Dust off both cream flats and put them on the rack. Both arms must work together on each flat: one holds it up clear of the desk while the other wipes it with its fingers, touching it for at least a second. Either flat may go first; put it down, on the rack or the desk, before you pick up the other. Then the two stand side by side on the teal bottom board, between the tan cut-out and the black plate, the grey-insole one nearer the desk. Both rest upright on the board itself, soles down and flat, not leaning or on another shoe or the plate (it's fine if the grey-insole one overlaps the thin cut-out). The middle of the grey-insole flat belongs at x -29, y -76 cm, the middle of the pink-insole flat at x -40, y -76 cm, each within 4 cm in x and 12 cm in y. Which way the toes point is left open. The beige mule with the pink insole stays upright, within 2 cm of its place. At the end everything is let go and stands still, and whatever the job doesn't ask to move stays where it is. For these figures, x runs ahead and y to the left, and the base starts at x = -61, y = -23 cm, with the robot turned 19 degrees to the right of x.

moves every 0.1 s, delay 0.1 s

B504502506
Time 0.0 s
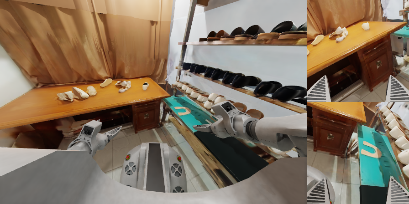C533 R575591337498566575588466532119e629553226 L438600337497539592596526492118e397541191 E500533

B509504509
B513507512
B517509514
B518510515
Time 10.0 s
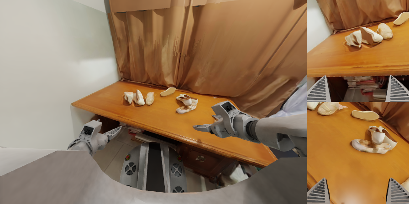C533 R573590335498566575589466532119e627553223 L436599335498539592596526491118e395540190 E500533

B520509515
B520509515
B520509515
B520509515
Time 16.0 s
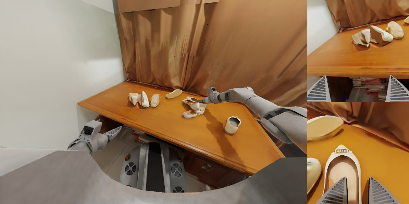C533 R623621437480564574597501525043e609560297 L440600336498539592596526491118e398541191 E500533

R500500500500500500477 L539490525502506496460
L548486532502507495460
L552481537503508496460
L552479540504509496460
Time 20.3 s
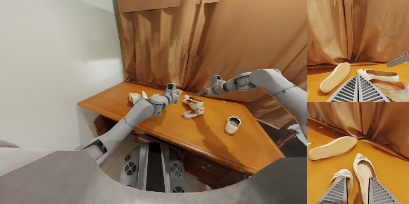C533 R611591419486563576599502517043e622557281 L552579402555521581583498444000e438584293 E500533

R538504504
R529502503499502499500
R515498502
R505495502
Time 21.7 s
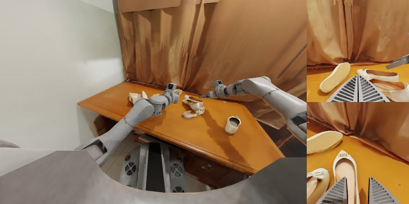C533 R623603431484562577598501519043e618557289 L552579402555521581583498444000e438584293 E500533

R490519527504497501500
R491521520503497502500
R493521514502498501500
R493520512
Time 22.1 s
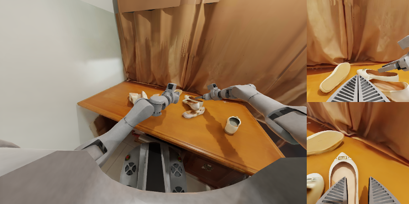C533 R621612441480559579597501524043e610559296 L552579402555521581583498444000e438584293 E500533

R494518510502499501500
R494517509
R496509505
R496501503
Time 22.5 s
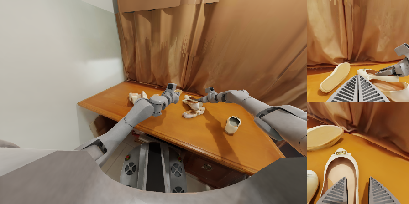C533 R620620444479557579597501524043e605560300 L552579402555521581583498444000e438584293 E500533

R498498502
R498499502
R498500501
R497500501
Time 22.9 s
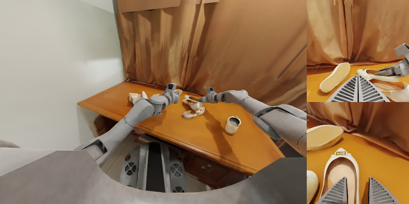C533 R620620444479557580597502524043e604560300 L552579402555521581583498444000e438584293 E500533

hold
hold
hold
hold
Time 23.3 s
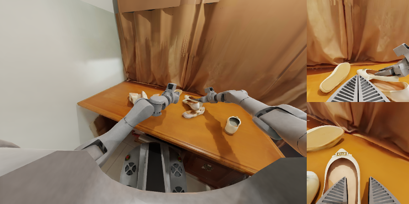C533 R619620445479557580597502524043e604560301 L552579402555521581583498444000e438584293 E500533

hold
R500500500500500500460
R500500500500500500460
R501501500500500500477
R501501500
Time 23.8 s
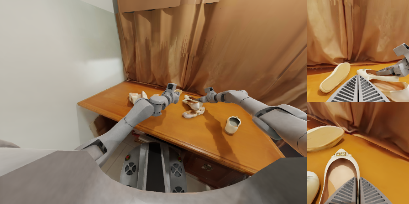C533 R619620445479557580597502525004e604560301 L552579402555521581583498444000e438584293 E500533

L500501501
hold
R502486500
R503473500
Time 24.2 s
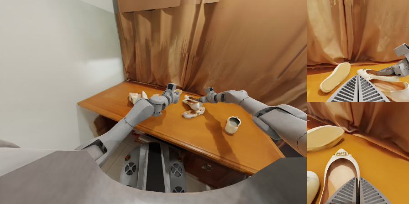C533 R619620445479556580597502525003e604561301 L552579403555521581583498444000e438584293 E500533

R506454502
R508442504
R500437501 L501500501
R490437496502499501498 L501500501500501499500
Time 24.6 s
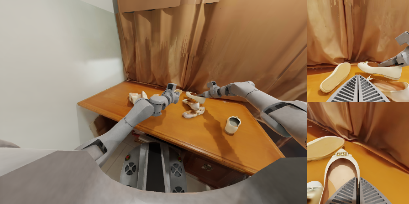C533 R620604444479558579597501525003e609556299 L552579403555521581583498444000e438584293 E500533

R471451485503497501498
R458465477504496501498 L499501501
R449484469503496501498 L499502501
R448490468502496501498
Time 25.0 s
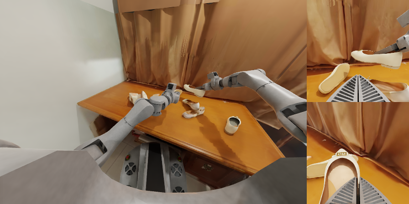C533 R609586440475554581596502528003e615554294 L553579403556521580583497444000e438584293 E500533

R446491467502495501498
R445489468503495501498
R450490471503496501498e497518486
R454492473502496501498e494517491
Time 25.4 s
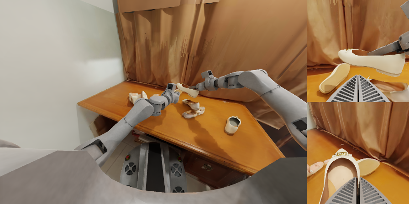C533 R585579427469549582594501534003e619560284 L553579403556521580583497444000e438584293 E500533

R462495479501497501498 L500500501
R472495486501498501498
R487494494
R495496498
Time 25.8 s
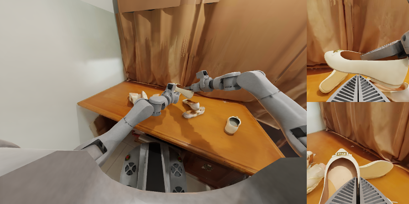C533 R572577420466547581593501538003e617565282 L552579403556521580583497444000e438584293 E500533

R501496500
R500496500
R500496500
R500496500
R500498500
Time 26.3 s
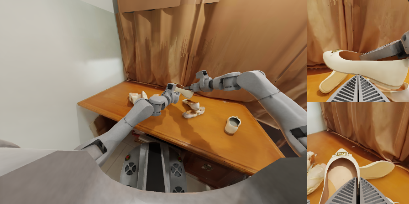C533 R571577420466547581593501538003e617566282 L552579403556521580583497444000e438584293 E500533

hold
hold
L506501500500498500500
L513502501500496500500
L514501503
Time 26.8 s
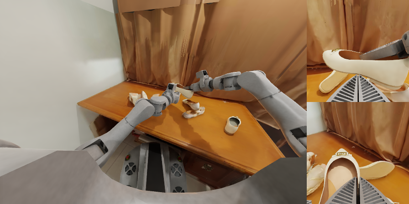C533 R571576420466547581593501538003e617566282 L554580403554521581584497445000e439584293 E500533

L510498505
L505498507
L503499508
L501499509
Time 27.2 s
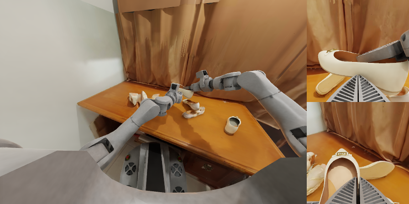C533 R571576420466547581593501538003e617566282 L557580405553521582584496446000e444584294 E500533

L498498509
L494497510
R498501499 L490497513
R497502498 L486497515
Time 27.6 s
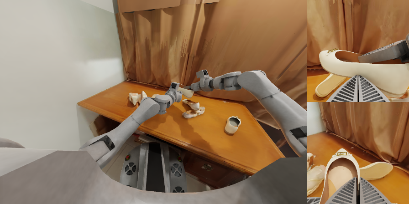C533 R572576420467546582593501537003e617566282 L558579408554521582584496446000e444583296 E500533

R497503498 L484497516
R497503498 L485496517
R497503498 L486497517
R498503498 L485497518
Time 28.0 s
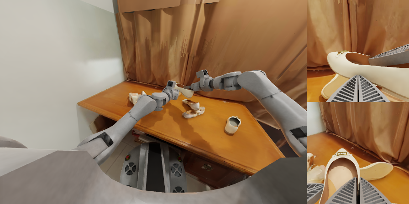C533 R572576420467546582593501537003e617566282 L553579414554521582584497446000e441581298 E500533

R498503498 L485496518
R498503498 L487496518
R498502499 L489497518
R498502499 L490497519
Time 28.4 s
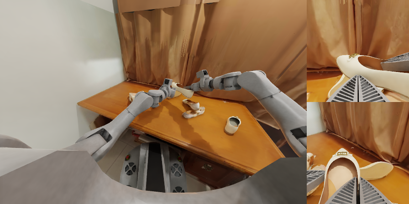C533 R572576420467546582593501537003e617566282 L548578419553521582584497446000e440579300 E500533

R498502498 L490497520
R497501498 L489497521
R496501498 L494497516
R496501498 L496497512
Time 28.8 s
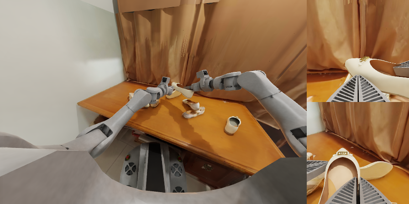C533 R572576420467547582593501537003e617566282 L545577427553521582584497446000e439575303 E500533

R497501499 L498498510
R498501499 L499498509
L499498507
L500498506
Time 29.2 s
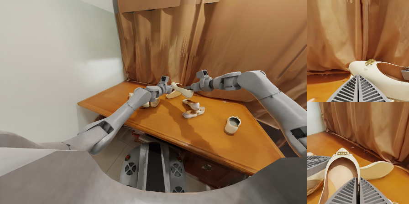C533 R572576420466547582593501537002e617566282 L544577431553521582584497447000e439573305 E500533

L500498504
L500498504
L500498505
L500498506
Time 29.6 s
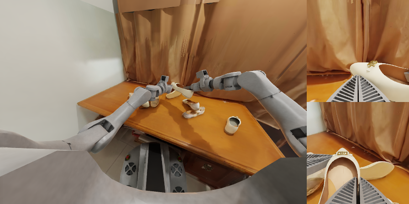C533 R571576420466547582593501538002e617566282 L544576433553521582584497447000e440572306 E500533

L501498504
L501499502
hold
hold
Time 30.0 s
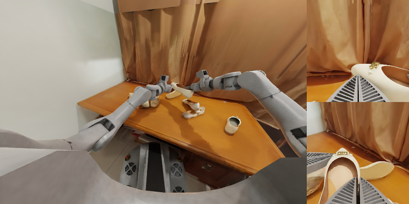C533 R571576420466547582593501538002e617566282 L544576434553521582585497447000e440572307 E500533

hold
L500500500
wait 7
L492499490
L484498480
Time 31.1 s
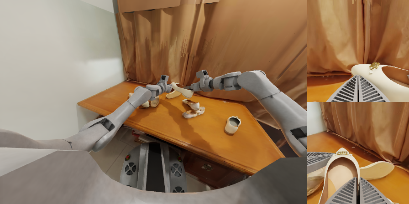C533 R571576420466547582593501538002e617566282 L544575434553520582584497446000e439572306 E500533

L472499466
R502499501 L462501457
R502499501 L462502456
R502499501 L466504459
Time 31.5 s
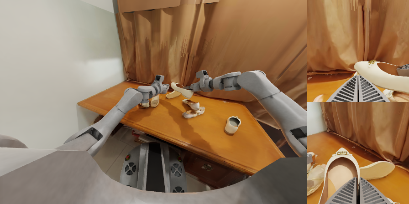C533 R571576420466547581592502538002e617566282 L533572421553519582584497446000e429578297 E500533

L474504469
L481505477
L490505488
L495505495
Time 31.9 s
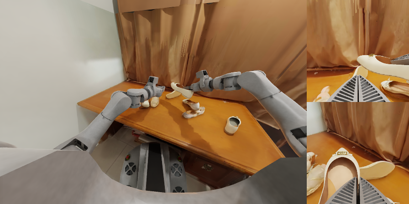C533 R571576420466547581592502538002e617566282 L524571410553520582584497446000e421581288 E500533

L497503499
L498502500
L498502500
L498502500
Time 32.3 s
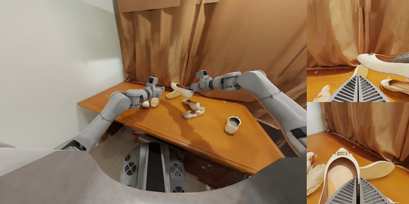C533 R571576420466547581592502538002e617566282 L523572409553520582584497446000e420581287 E500533

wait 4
B501500494
B500500489
B500500483
B499501481
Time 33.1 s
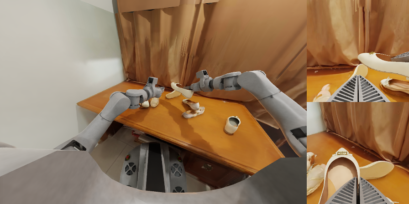C533 R572576419466547582593502538002e617566281 L523573409553521582584497446000e420581287 E500533

B498501480
B498501480
B497502480
B496502480
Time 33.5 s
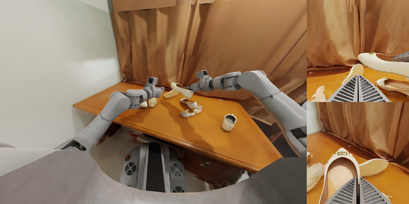C532 R566570422466547582593501537002e611560284 L518567412553521582584497446000e414576291 E500533

B496502480
B496502480
B496501479
B496501480
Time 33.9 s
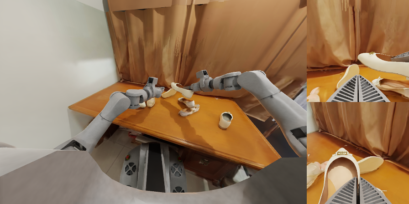C533 R568574421465547581592501538002e615564283 L520571410552521583585497447000e418579287 E500533

B495501480
B495501480
B495501480
B495501480
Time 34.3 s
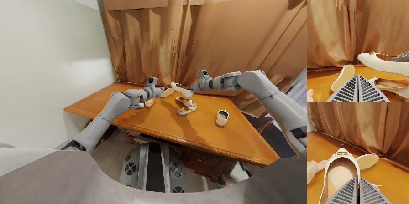C533 R569575426465547581592501538002e615564288 L521571415552521583585497447000e418580292 E500533

B496501479
B496501480
B496501479
B495501480
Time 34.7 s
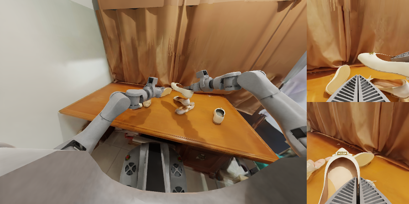C533 R574577420465547581592501538002e620567283 L526574409552521583585497447000e424582287 E500533

B495501480
B495501480
B496501480
B496501480
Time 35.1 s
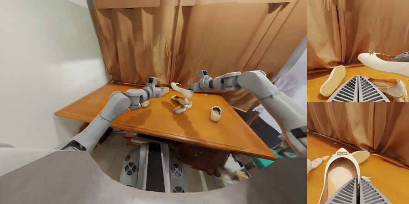C533 R569575424465547581592501539002e616564287 L521571413552521583585497447000e420580290 E500533

B496501479
B495501480
B495501480
B495501480
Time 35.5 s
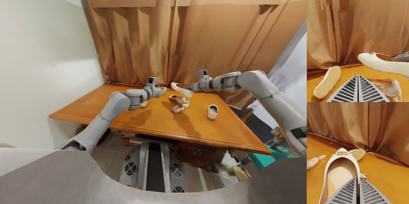C533 R570574420466547582593501538002e615564282 L521571409553521582584497446000e418580288 E500533

B496501480
B496501480
B496501479
B495501480
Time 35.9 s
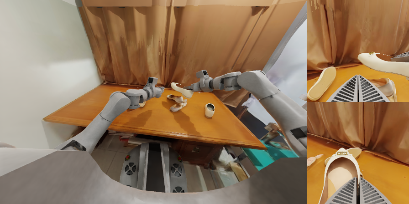C532 R571578419465547581592501538002e617567281 L523574408552521583585497447000e420583285 E500533

B495501479
B495501480
B496500480
B496500480
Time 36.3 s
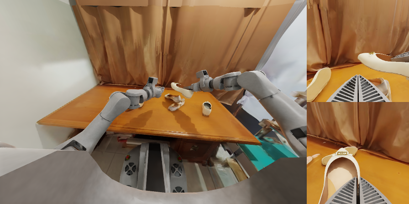C533 R570574417467547582593501536002e613563278 L522570407554521581583497445000e417579287 E500533

B496500479
B496501480
B495501479
B495501480
